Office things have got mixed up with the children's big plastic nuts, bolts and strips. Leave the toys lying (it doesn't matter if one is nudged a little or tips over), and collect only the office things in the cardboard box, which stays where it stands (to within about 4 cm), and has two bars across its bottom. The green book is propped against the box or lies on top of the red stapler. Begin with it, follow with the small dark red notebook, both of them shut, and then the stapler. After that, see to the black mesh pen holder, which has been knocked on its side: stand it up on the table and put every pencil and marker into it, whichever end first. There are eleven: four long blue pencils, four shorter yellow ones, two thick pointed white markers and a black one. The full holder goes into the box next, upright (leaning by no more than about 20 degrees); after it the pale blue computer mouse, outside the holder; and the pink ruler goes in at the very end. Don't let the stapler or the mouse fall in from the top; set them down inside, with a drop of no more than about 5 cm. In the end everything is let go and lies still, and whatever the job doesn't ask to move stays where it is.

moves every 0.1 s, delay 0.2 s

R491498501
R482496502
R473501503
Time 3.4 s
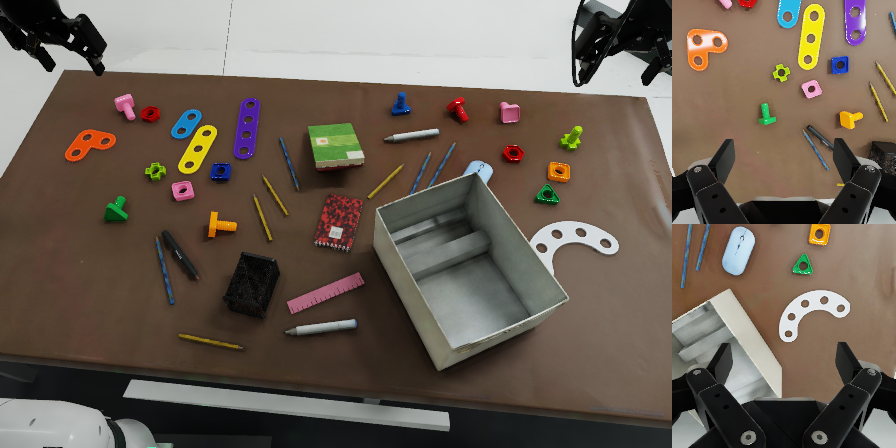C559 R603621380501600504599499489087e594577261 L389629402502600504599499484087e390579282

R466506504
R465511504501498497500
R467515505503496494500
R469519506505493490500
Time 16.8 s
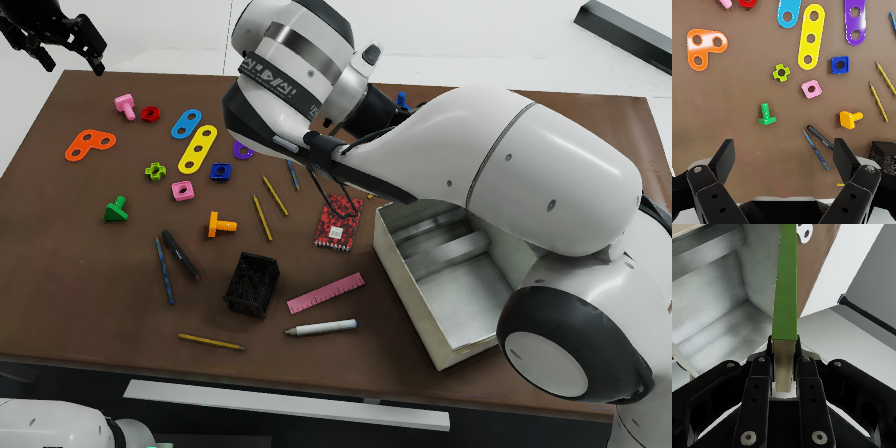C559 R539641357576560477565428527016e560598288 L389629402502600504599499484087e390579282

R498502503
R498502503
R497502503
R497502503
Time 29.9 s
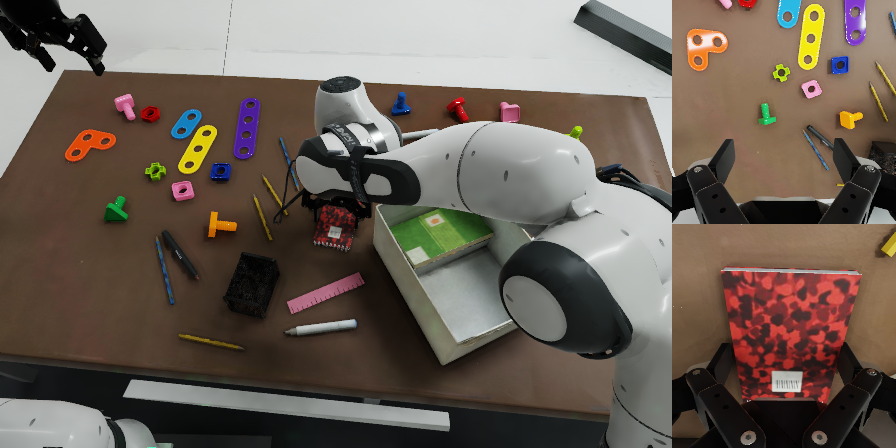C559 R497714376496598482598500478084e566603298 L389629402502600504599499484087e390579282

R502492496499500500460
R502479497500500500460
R502457497
R502438497
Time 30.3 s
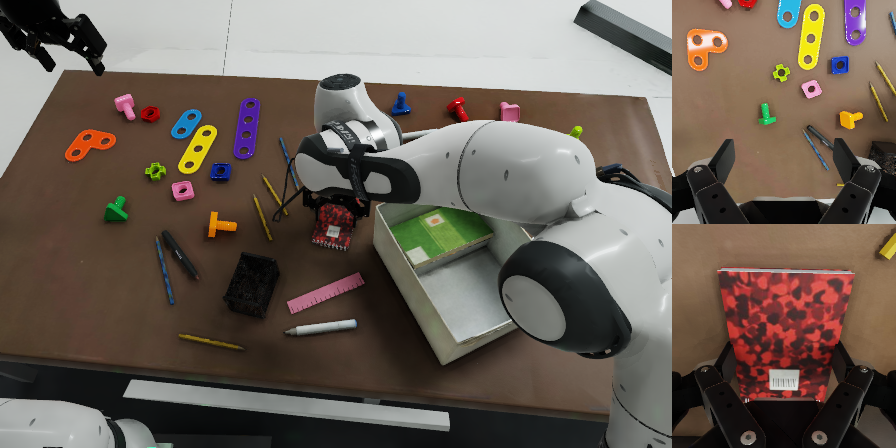C559 R497713376496598481598500478080e566603298 L389629402502600504599499484087e390579282

R502422495
R501413493
R503411491
R504413490
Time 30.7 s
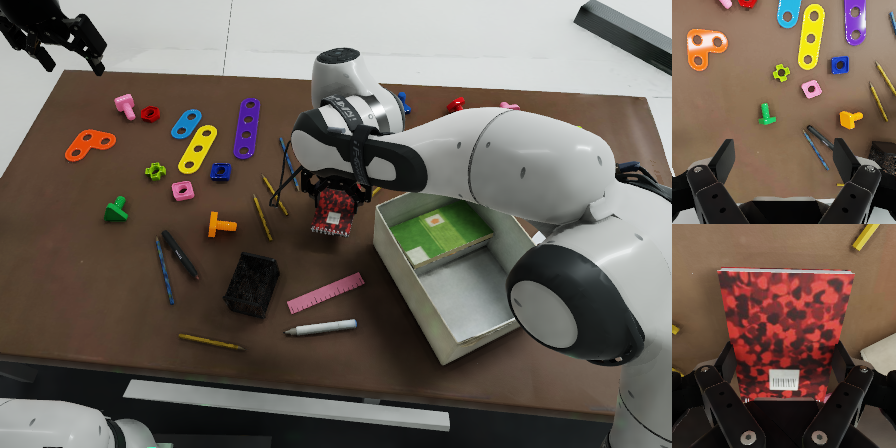C559 R498698377497598482598499478080e567600296 L389629402502600504599499484087e390579282

R511420486
R518427483499502503490
R524444481498507503490
R527457479498512504490
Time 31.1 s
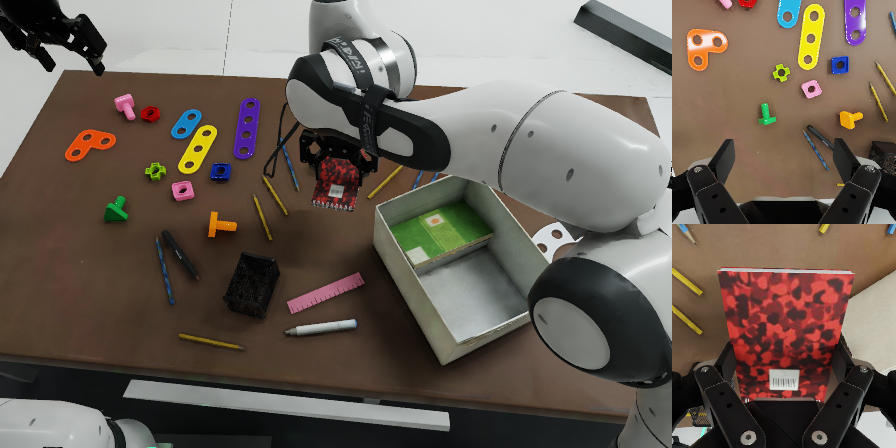C559 R500673376499599483598498479080e570594290 L389629402502600504599499484087e390579282

R530471478498515504490
R532481475499516504490
R533488472499516504490
R529492473499515504490
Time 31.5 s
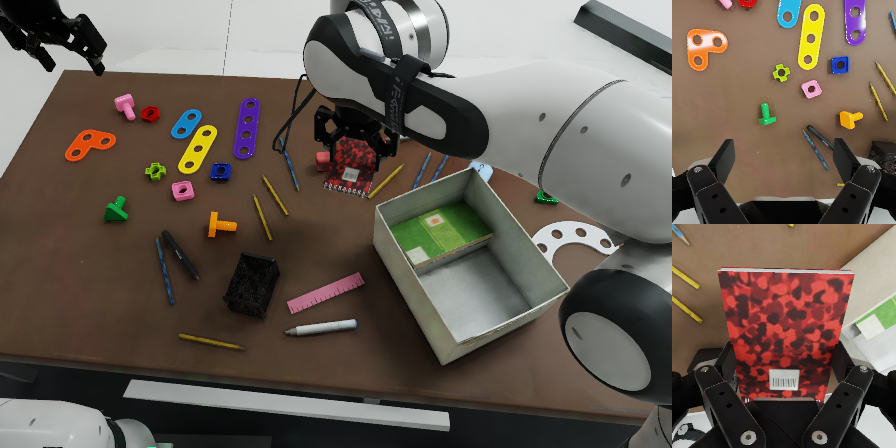C559 R508660374497599484595498469080e574589284 L389629402502600504599499484087e390579282

R524494476500513504490
R515497480501509505490
R511498483501508505490
R509499484501507505490
